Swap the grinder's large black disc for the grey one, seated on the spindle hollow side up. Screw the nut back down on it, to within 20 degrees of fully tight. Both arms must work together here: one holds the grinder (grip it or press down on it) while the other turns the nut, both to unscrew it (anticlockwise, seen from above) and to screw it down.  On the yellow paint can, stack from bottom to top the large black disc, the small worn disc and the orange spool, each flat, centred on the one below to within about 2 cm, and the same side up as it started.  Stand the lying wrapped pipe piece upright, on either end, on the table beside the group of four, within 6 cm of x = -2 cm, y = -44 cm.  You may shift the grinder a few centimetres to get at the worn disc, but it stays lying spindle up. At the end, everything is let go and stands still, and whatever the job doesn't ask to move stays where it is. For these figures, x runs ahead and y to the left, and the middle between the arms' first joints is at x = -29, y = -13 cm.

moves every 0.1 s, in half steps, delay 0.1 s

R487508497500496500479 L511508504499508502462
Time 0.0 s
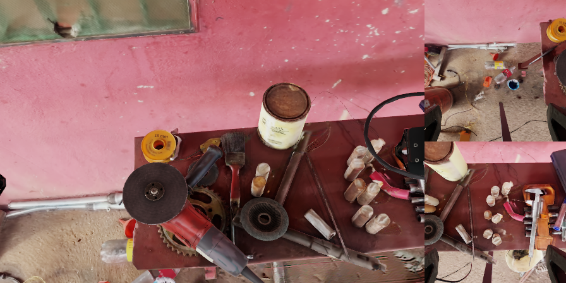C560 R585635323495587548600501509098 L408633307494587549600502508098

R472514494500494500479 L520514508497514503462
R438532488502486501490 L547530518492534508482
R412544483507480503500 L566542526489548513500
R389556474507476503500 L584560536484564518500
R382564470505476503500 L593568538482572521500
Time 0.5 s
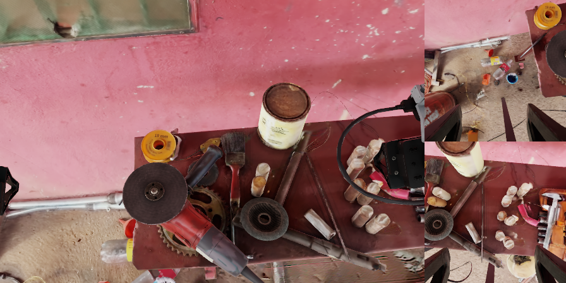C560 R573641322487586549597501522078 L418639310502590544599504488061

R378570471503478503500 L598572541481578523500
R381572472503480503500 L597572539481580523500
R381574472502482501500 L598572541483582522500
R383572472504482501500 L600572541483584522500
R383572474504482501500 L600570541483584522500
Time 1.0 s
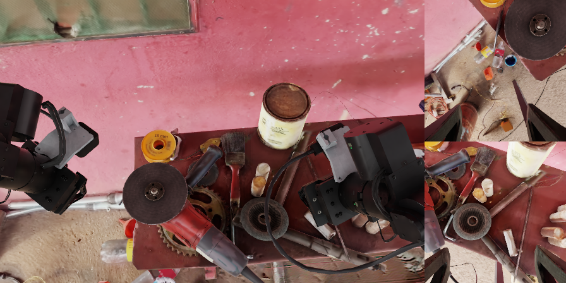C560 R543656316472584547588503547078 L440655317510596525578508438061

R384576476502482501500 L601564546487584522500
R384582476502480500500 L595554548490584519500
R384584476501480498500 L590552543490586517500
R388584477503478497500 L575550532489582515500
R392584478503476497500 L561550525489576515500
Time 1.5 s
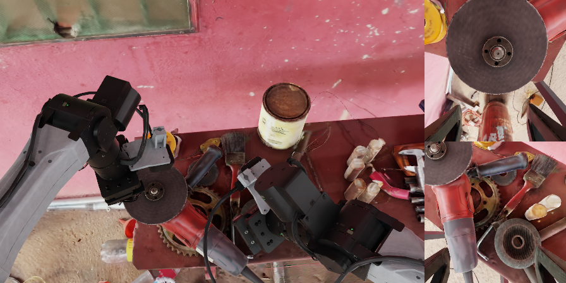C560 R515670310459580543575503566078 L460673324505600504533502405061

R413584481503476497500 L541532519494560510500
R428580484503476497500 L528518516497544507500
R454564486503482495500 L515500513502528501500
R468550487501484496500 L511492512504516501500
R483530490501490496500 L507490511504508499500
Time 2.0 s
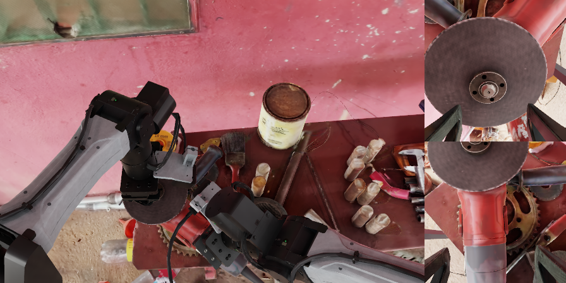C560 R497684308453579539565501576078 L467681326499600496502496400061

R492518492500494498500 L509490512504506499500
R496512491 L509492510
R496510493 L507492511
R496510493 L506494507
R496510493 L503496503
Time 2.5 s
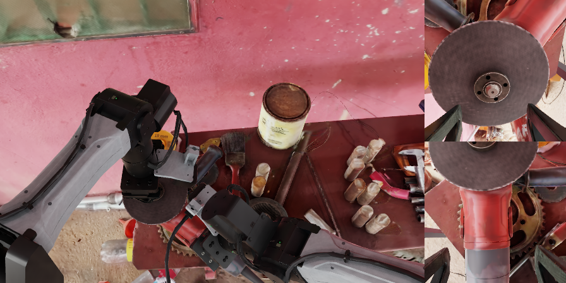C560 R496686308453579539563500578078 L467680327499600498499498400061

R496510493
R499508496
R500504498
hold
hold
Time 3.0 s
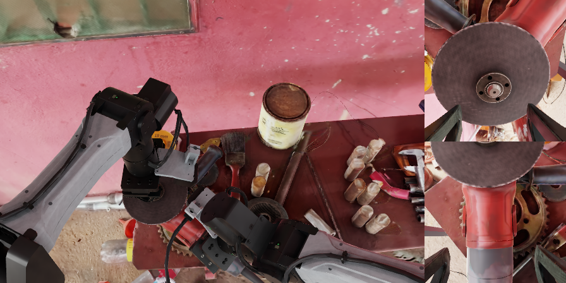C560 R496687307452579538562500578078 L468679327499600498498498400061

hold
R500510498 L502508500504500501500
R500520498 L503516497508500500500
R501544494 L503530493511498502500
R503558493 L499532486513498501500
R504562493 L495518489513496501500
R507556494 L494504491510496500500
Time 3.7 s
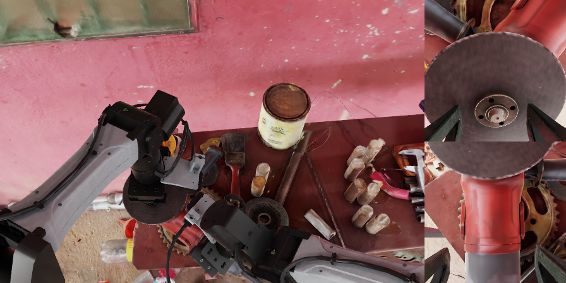C560 R495694306451579538561500579078 L469687327498600502496502400061

R503538497 L492498494506494499500
R503526497 L492498494504494499500
R500510500 L494498493504494499500
L494498493503494497500
L494498491
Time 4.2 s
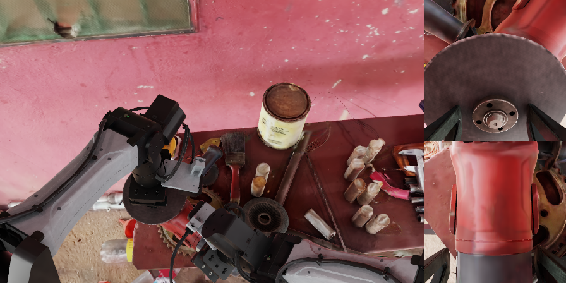C560 R496701306452580537561500579078 L469688327498600504496504400061

L494498491
L494498491
L494498493
R500500502500502500460 L495498495500498500468
R500500502500502500460 L496498499500498500468
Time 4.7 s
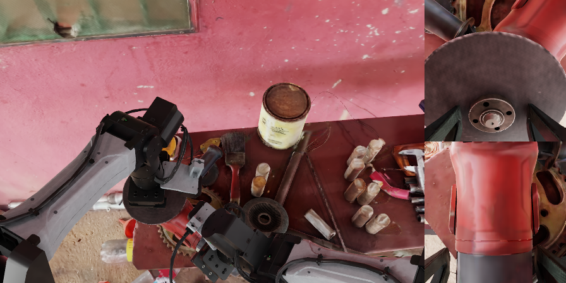C560 R496701306452580537562500579068 L469688326498600505498505400052

R498498500500500500460 L498498499500500500485
R498498500500498500460 L499498496500500500491
R498498500500498500460 L499498496498500500491
L499498496498500500491
R499490504 L500490502
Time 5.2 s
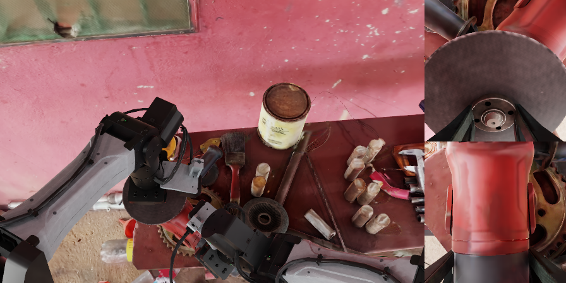C560 R496701306453580538562500578060 L469688327498600506498506400039

R498482509 L499480506
R496472511 L500472510
R495464515 L502464518
R494466518 L505464523505502497490
R496468519505502505490 L508466525507504496490
R496468519507500504490 L505468523509504496490
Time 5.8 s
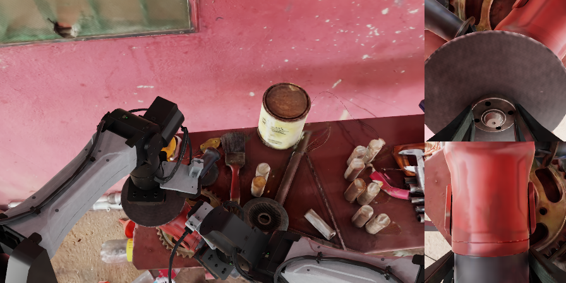C560 R496701305453581534561502579060 L468688325497600502499502400039

R496468519507500504490 L505468523509504496490
R496468519507500504490 L505468523509504496490
R496468519507502504490 L505468523509504496490
R496470519507500504490 L505468523509504496490
R496470517509502504490 L505470521509504496490
R495474515509500502490 L506472519509504496490
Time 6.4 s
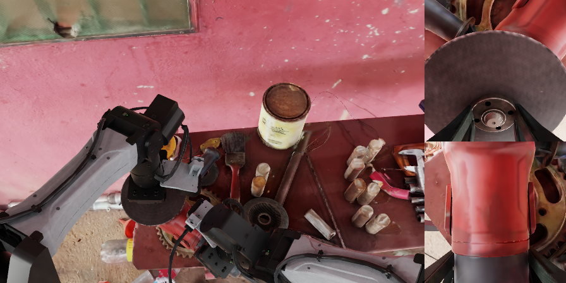C560 R496700305453581534561503579060 L468687326497600502499502400039

R496480509507500503490 L505480513507502496490
R495486505 L504486509505502497490
R494488501 L501492506
R494490501 L501492504
R494490499 L500494502
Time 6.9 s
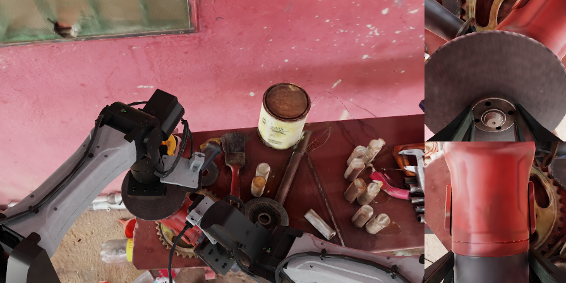C560 R496699307453581536562501579060 L469685328497600504498504400039

R494490499 L500494502
R494492499 L500494502
R494492499 L500494500
R494492499 L500496500
R494494499
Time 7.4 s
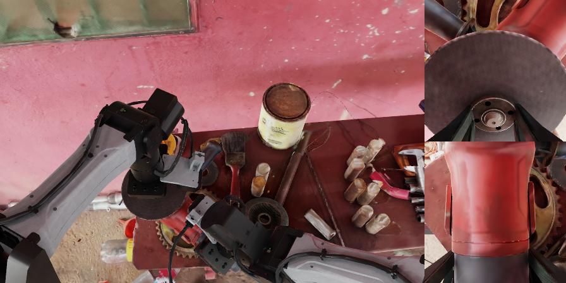C560 R496698307453581536562500578060 L469684328498600505498505400038

R496494499
R496494501
R496494501
R496494499
R496494499
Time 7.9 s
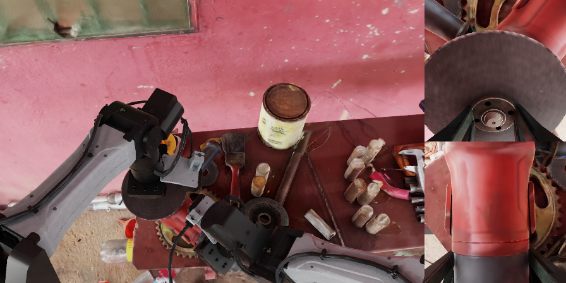C560 R496698307453581536562500579060 L469684328498600505498504400038

R496494501
R496494501
R496496501
R496496501
hold
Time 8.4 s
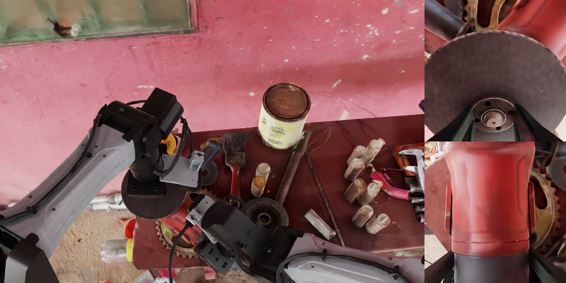C560 R496698307453580537562500579060 L469684328498600505498505400038

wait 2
R496498501500496500490 L497500495500496500490
R496498501500494500490 L492502492500494500490
R494500499500484500490 L486502485500484500490
R491502496498478500490 L480506474498478500490
R490506492498472500490 L476512469496474501490
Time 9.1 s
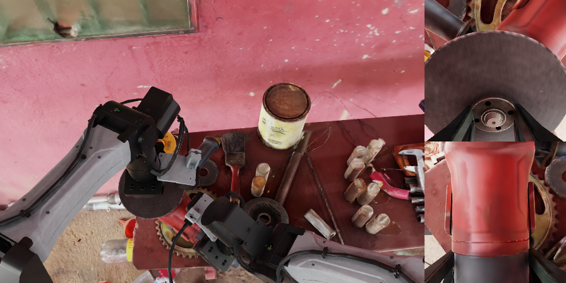C560 R495697308451580536559499581060 L468682328498600507502507400038

R490508492496472501490 L476514467496472501490
R492510492496476499490 L482516473496476501490
R492512494496482499490 L485518479494482501490
R494514493496488499490 L491520486494488501490
R496518491494492499490 L493524487494492501490
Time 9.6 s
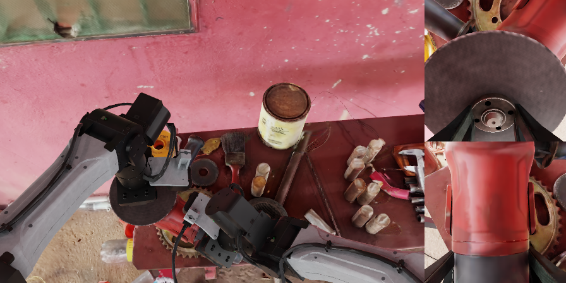C560 R494695309446579531548498588060 L464681324498600507515508401038

R497526488493494497490 L495532487492494502490
R497534488493496497490 L495540487492496502490
R497544486493496497490 L496550484492496502490
R499554486491498498490 L496558482493496504490
R500558484491498498490 L497560480491496504490
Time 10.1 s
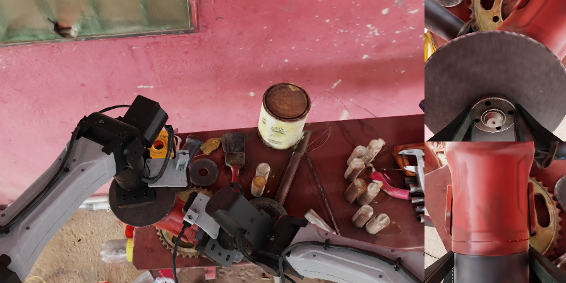C560 R494697309446579530546497589060 L463682324499600509517509402038

R503556479491498498490 L501560479491498504490
R503548479491498498490 L501550479491498504490
R503542479491498498490 L501544479489498505490
R504536481492500500490 L499538480489498505490
R504536481491500498490 L499538480489498505490
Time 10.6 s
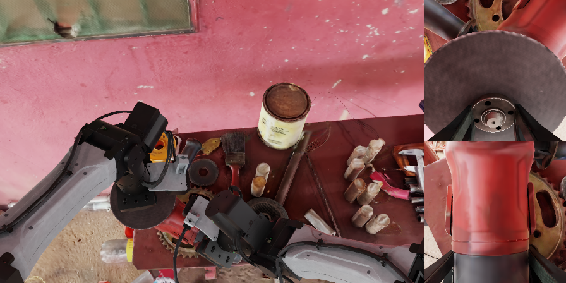C560 R494700309446579530546497589060 L463686324499600509517509402038

R503534479489500498490 L499538480489498505490
R503534479489500498490 L499538480489498505490
R504532481491500498490 L498534482490484502490
R503526485491500498490 L497526488492472502490
R506524488491502498490 L500518492493440497490
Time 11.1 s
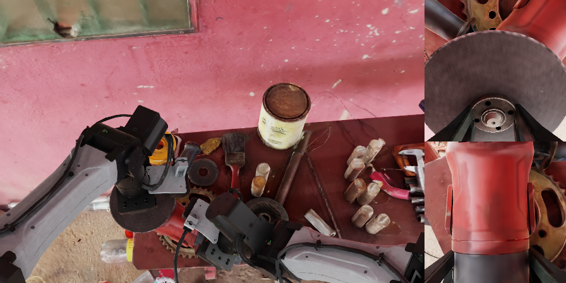C560 R494701308445579529545498589060 L463688323498600508519508402038

R506522488493502497490 L501516494495410495490
R506522488493502497490 L501516496496386493490
R506522488493502496490 L501514496496372491490
R506520490493502496490 L501512496495364489490
R506518490493502496490 L501512498495360489490
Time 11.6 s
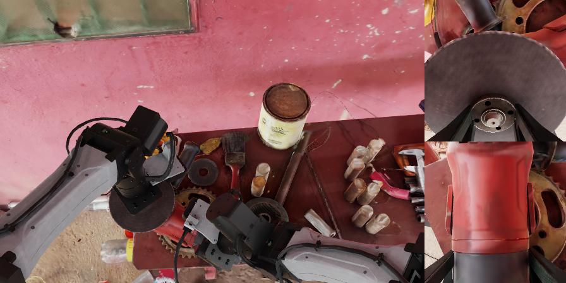C560 R493701308445578529545498589060 L462688323498600508565508425038

R506514492493502496490 L501508498495358489490
R505510495493502496490 L504506499495358489490
R505506497493502496490 L506504501497356488490
R506502499495500495490 L506502501497356488490
R504500501495500495490 L507502503497360488490
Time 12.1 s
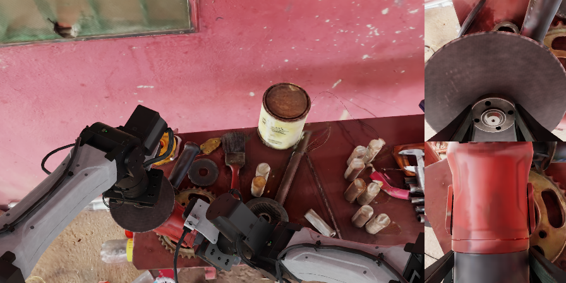C560 R493701308444578529545499589060 L462687323497600509600503496038

R504500501495500497490 L507502503497366488490
R506500501 L508504500495378489490
R506500501 L506506499494390491490
R506500501 L504504499494410493490
R506500501 L502502500493428496490
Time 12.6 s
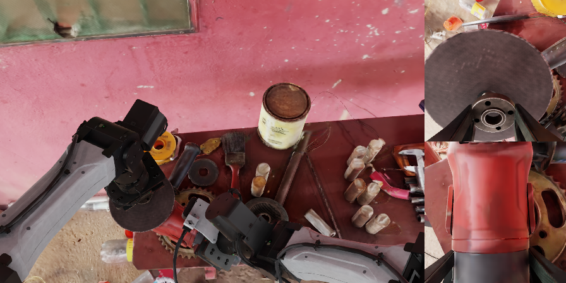C560 R493701308445578529545499589060 L463684323499600509579495562038

R506500501 L501498496493444497490
R504500501 L503492497494456499490
R504500501 L501486496494462499490
R504500501 L503478495494466499490
L503482493494472501490
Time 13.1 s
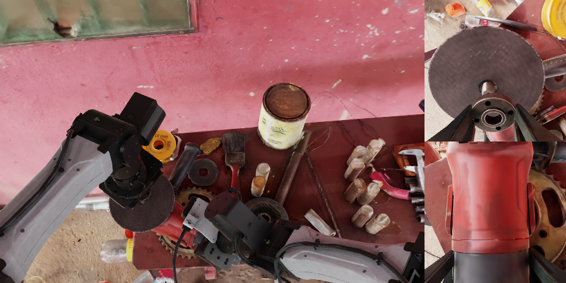C560 R493701308445579528545500589060 L463679323499600509559494580038

L503490495494476501490
L503504497494482501490
L503514497492486502490
L503518495493490504490
L503518495493492504490
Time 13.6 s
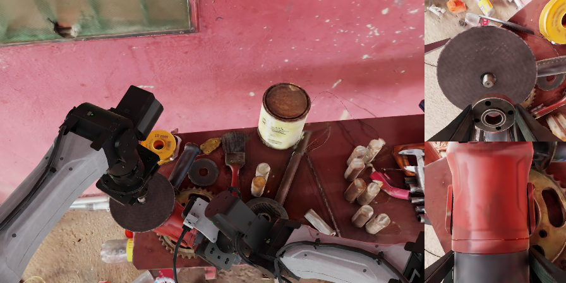C560 R493701308445579528545500589059 L464674323499600510552492585038

L503518495493492504490
L501518498493492504490
L501518498493492504490
L500518500495494503490
L500518502495498503490
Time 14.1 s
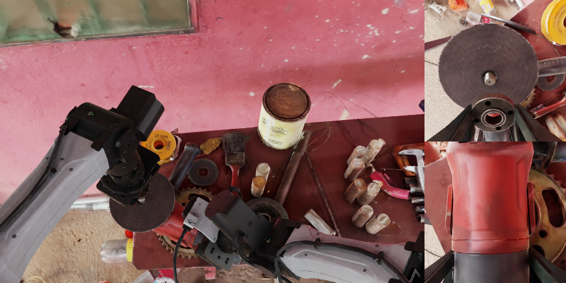C560 R493701308445579527545500589059 L464674322499600509550493586039

L500518502495500503490
L500514502
L498506500
hold
hold
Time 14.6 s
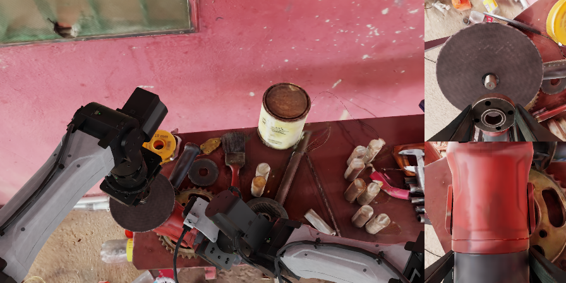C560 R493701308445579527545500589059 L464676322498600506549496587039

hold
R502500500500500498526
R502500500500500498526
R500498502502502500521
R501494514508506500500
R504496518508506498500
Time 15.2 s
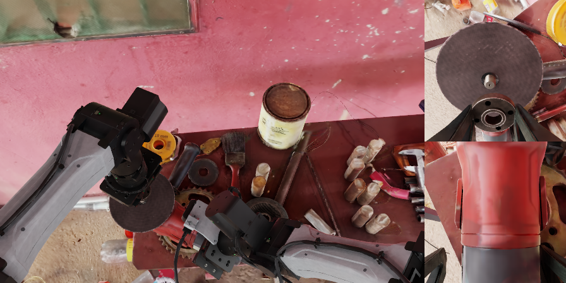C560 R493702306445580523543504590084 L464676322498600506549496587039

R504496516508506498500
R503486514508506498500 L488496501500498500490
R503478512506504499500 L478492501500496500490
R500452508 L449484500500490500490
R497432507 L420478502501484498490
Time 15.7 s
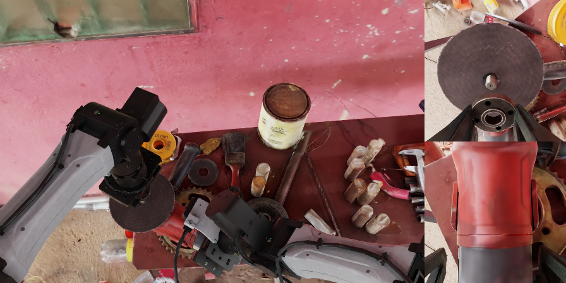C560 R494700307446580525544502590084 L463676322497600506549496587039

R491416506517496502500 L392476502503480497490
R484412502531490503500 L380476497503482497490
R480426486558480495500 L381484493501484498490
R476440477581472487500 L389492491499486496490
R478454474602472480500 L417496488499490496490
